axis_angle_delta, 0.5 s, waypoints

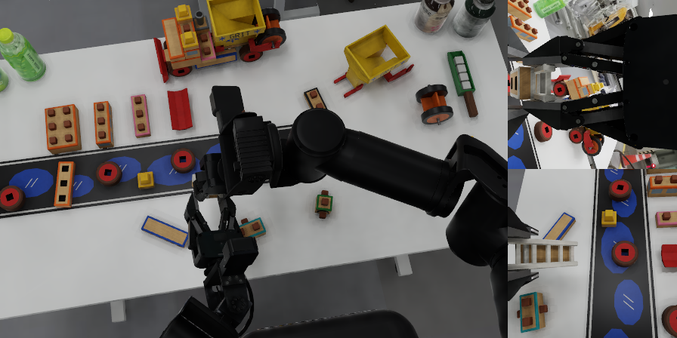R 409 82 177, 0 32 -95, 0 -95 -32, 31. L 406 93 146, 99 6 -16, 0 -94 -33, 46. Camera 140 51 1113, 30 -5 -95, -16 -99 0

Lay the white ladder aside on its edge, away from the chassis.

right position: 0.0 0.0 0.0; gripper: 0.0
left position: 1.4 0.1 -0.2; rotation: -0.89 0.11 0.44 0.1; gripper: 4.1
